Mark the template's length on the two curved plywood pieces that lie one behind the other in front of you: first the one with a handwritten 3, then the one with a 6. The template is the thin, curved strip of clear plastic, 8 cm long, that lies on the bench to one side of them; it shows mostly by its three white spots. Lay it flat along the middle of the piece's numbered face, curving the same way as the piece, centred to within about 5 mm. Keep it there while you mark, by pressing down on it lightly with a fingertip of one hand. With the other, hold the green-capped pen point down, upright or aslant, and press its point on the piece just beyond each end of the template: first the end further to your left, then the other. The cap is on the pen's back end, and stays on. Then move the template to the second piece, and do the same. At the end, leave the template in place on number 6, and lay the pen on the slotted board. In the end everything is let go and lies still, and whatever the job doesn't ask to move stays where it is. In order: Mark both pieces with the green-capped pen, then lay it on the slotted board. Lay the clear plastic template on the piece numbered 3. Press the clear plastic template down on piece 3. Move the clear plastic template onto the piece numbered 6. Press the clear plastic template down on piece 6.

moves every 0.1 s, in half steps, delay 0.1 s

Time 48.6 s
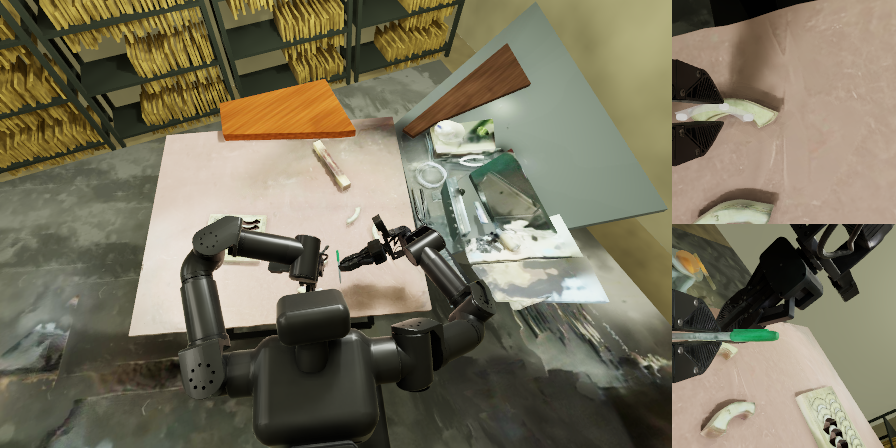C560 R505795379409529469490555583007e599756324 L480814363501600501513499599016e421708352

L486518499500500502504
L494514495e504498500
L500510496500500500490e506496501
L498506502
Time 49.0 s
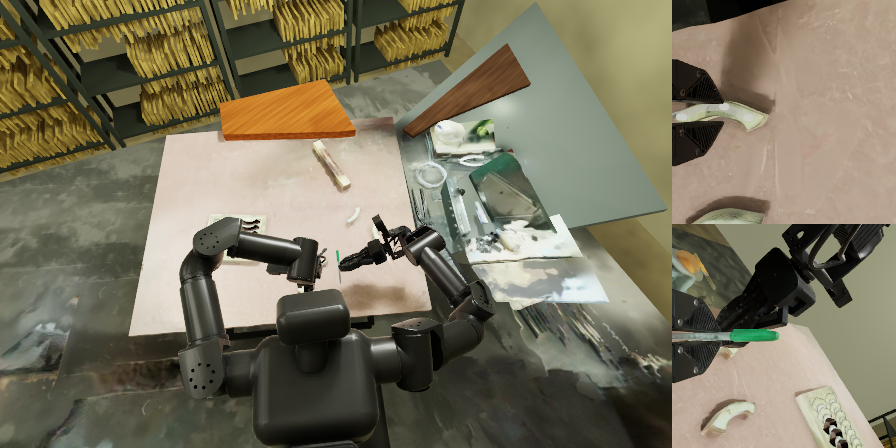C560 R505795379409529469490555583007e599756324 L478817363500600500513500599016e420709352

L498504504500500500504
hold
L500500500500498500490
hold
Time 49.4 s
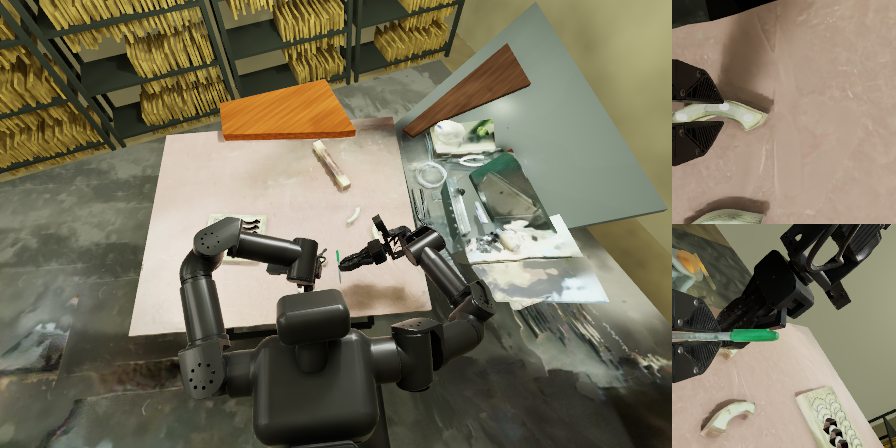C560 R505795379409529469490555583007e599756324 L478817363500600500513500599016e420708352

L500500500500500500504
hold
L500500500500500500490
hold
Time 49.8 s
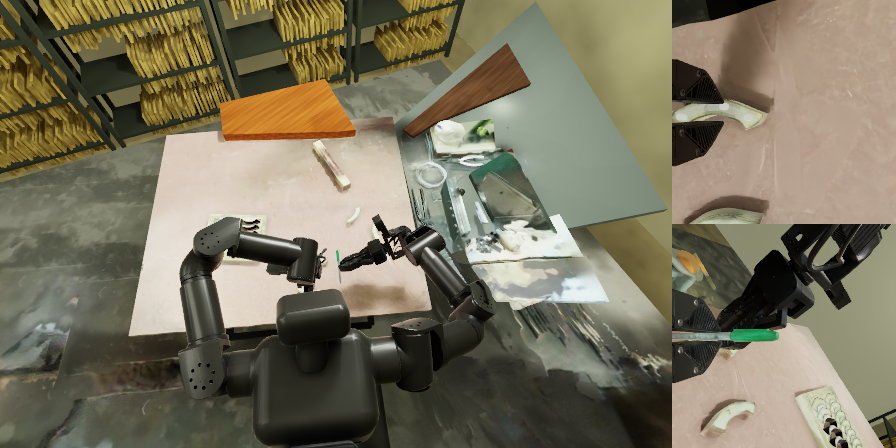C560 R505795379409529469490555583007e599756324 L478817363500600501513499599016e420708352

L500500500500500500504
L500500498500500500514
L500500500500500500507
L500500500500500500505
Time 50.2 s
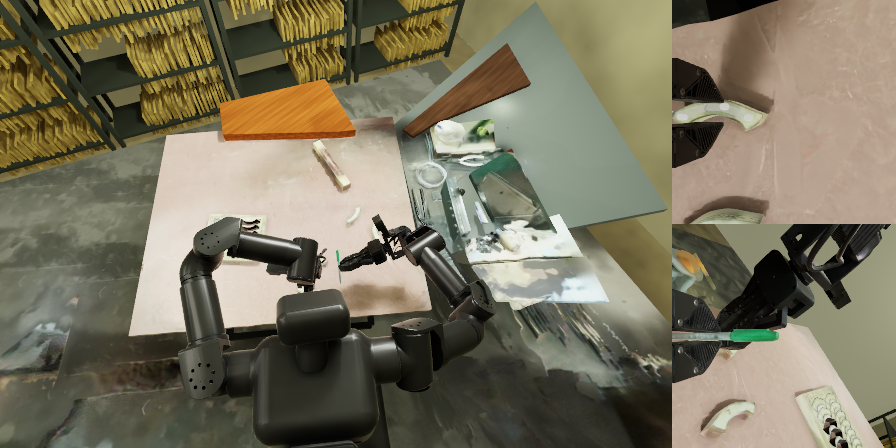C560 R505795379409529469490555583007e599756324 L478817363500600500513500599023e420708352

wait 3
L500494500
L500486500
L500488500
L500494502
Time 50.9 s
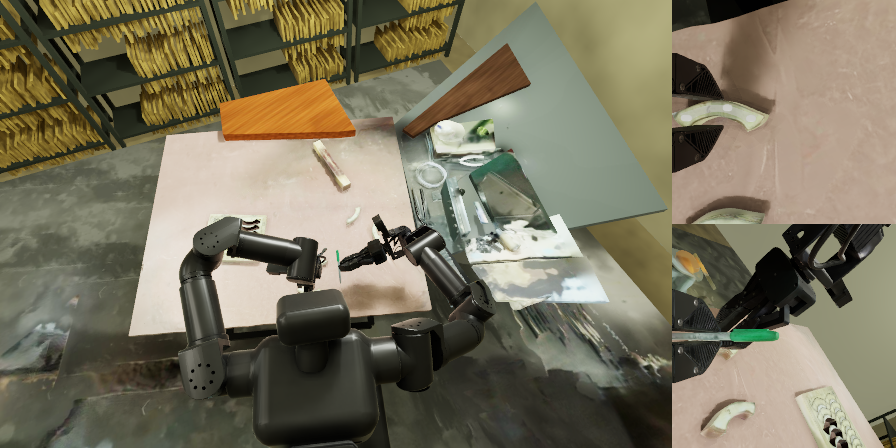C560 R505795379409529469490555583007e599756324 L478816363500600500513499599023e420708352

hold
hold
R488502503 L500496502508500495500
R476504504 L502496502517502489500
R461506507 L502498496519504484500
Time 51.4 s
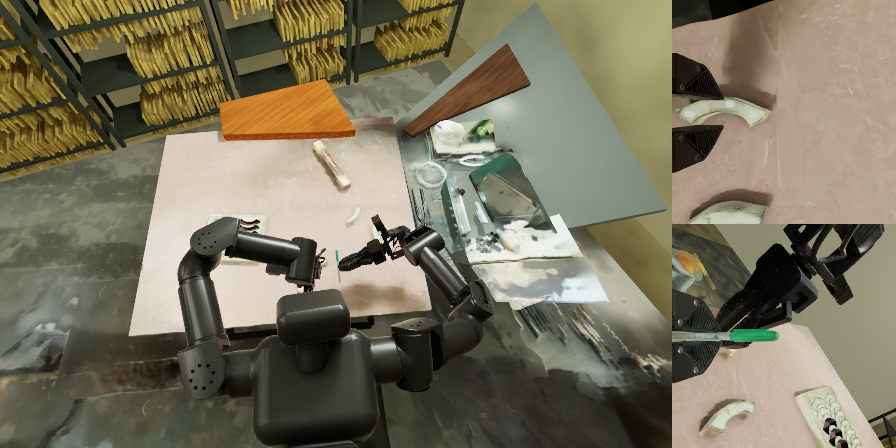C560 R501796380409529470490555583007e596757326 L479815364505599509514490599023e415709350

R453508510 L505498494522504480500
R441510513 L505498494524504480500
R433510514 L505498492524504480500
R427508514 L505498492524504480495
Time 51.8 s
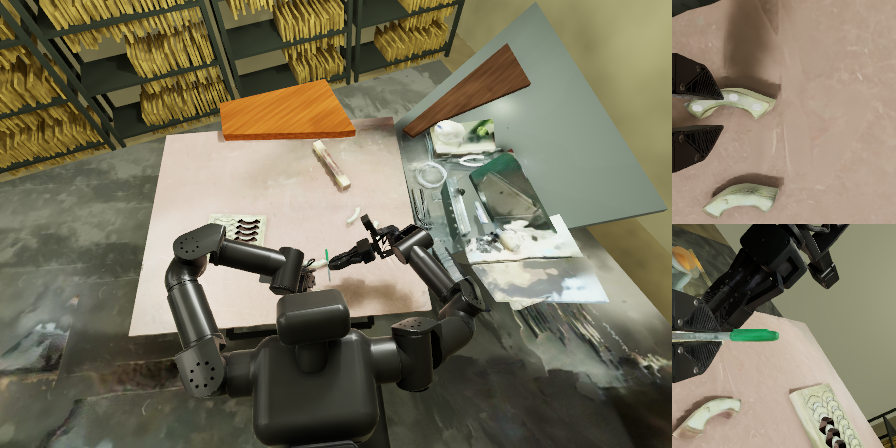C560 R489799382409529470490555583007e589761330 L480814365520594527514469594023e405713347

R427504514502498500494 L503498494524502482495e452520478
R425500512 L501500492519502484500
R425496512 L501502492517504485500
R429494508 L497508494509502491500
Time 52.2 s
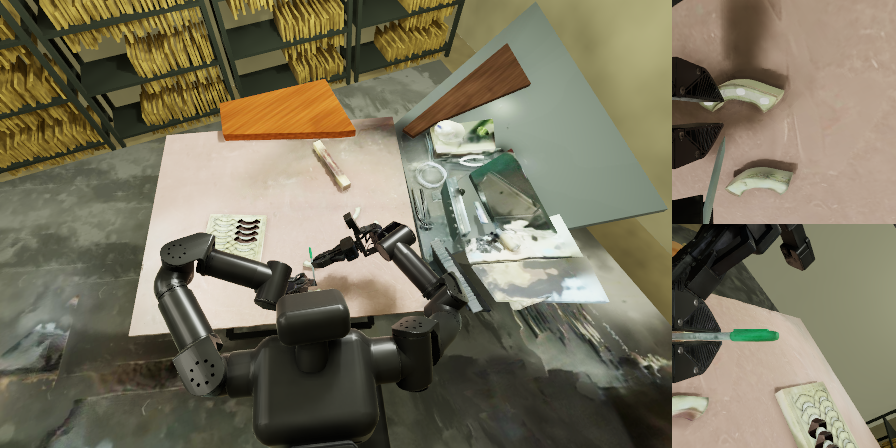C560 R475799384409529469489554583007e580764334 L481813365531586540512454588019e398716344

R435494504e448516516 L497514492
R453498486e468520499 L498512496
R465498469 L500510498
R481504464 L500508500
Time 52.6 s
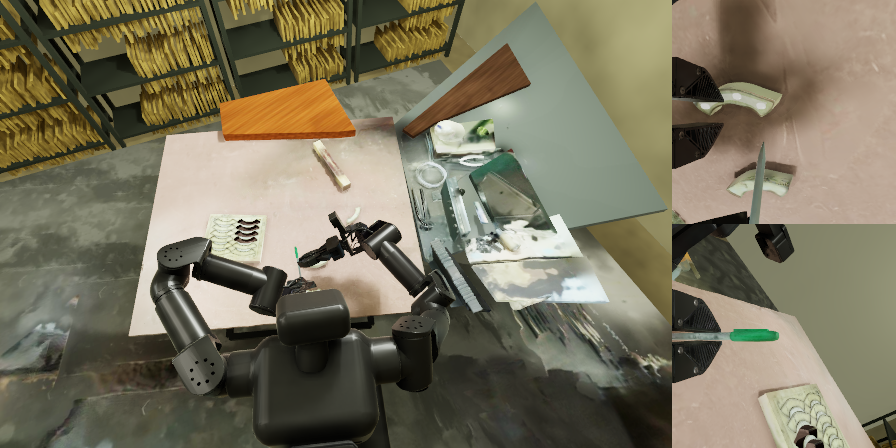C560 R466799382410530470490554584007e574766335 L481815364532586540511454588019e396718343

R487502467 L500508498
R496502482 L500508496
R503502494 L500508498
L500508498
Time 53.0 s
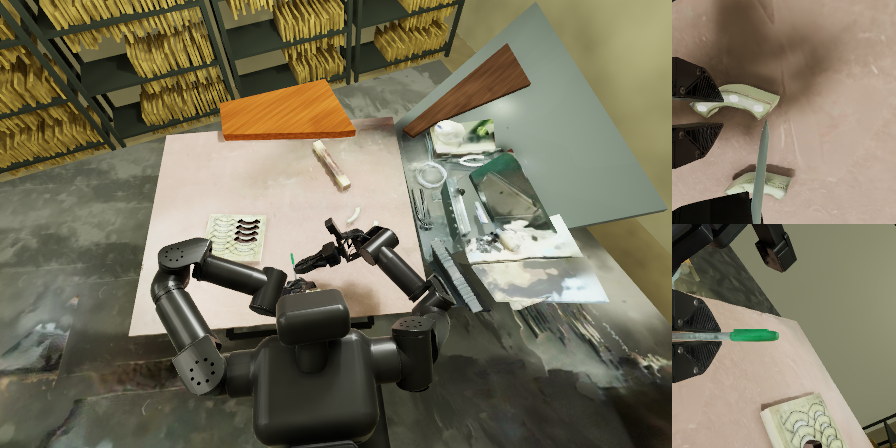C560 R464799378410529469489554583007e575768333 L481816364532586540511454588019e396718343

L498510496
L499510494
L497508494
L497508494
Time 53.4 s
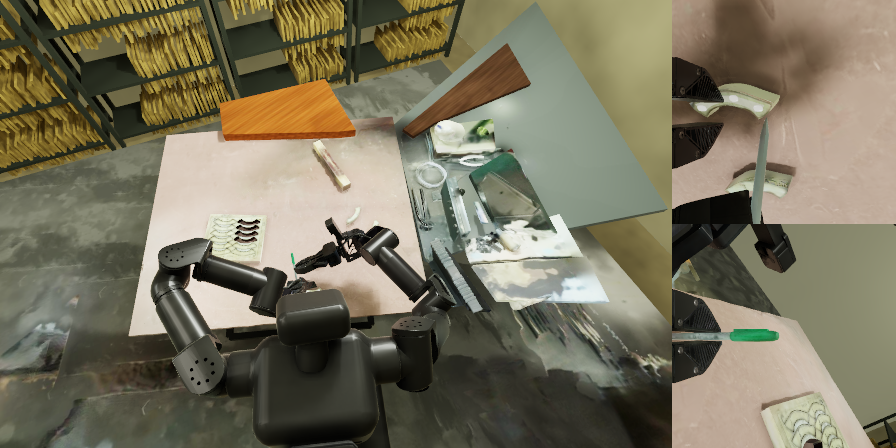C560 R465799378410530469489554583007e575768333 L481816364532585541511453588019e396718343

L497508494
L497508494
L497508494
L497508494
L497508494
L497508494
L497508494
L497508494
L497508494
L497508494
R502508496 L497508494
R505516494 L497508494
R507522491 L497508494
R507524491 L497508494
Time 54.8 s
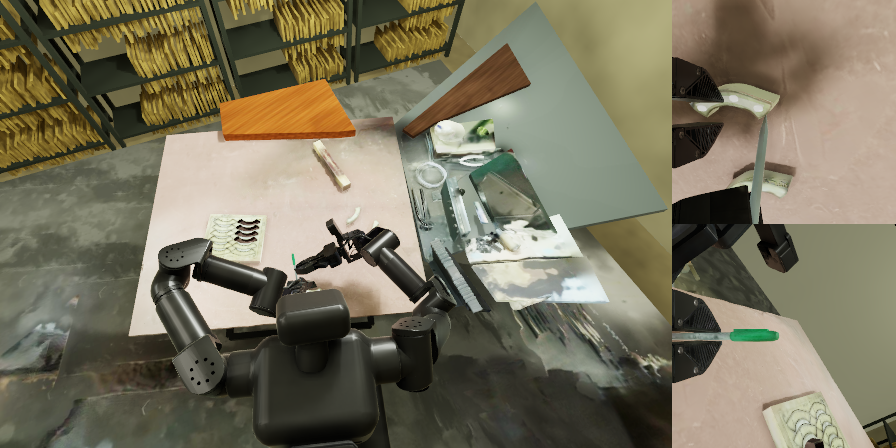C560 R465801377409529469489554583007e575769332 L481816364532585541511453588018e396718343

R505520492 L497508494
R502514496 L497508494
R502510498 L497508494
R502510500 L497508494
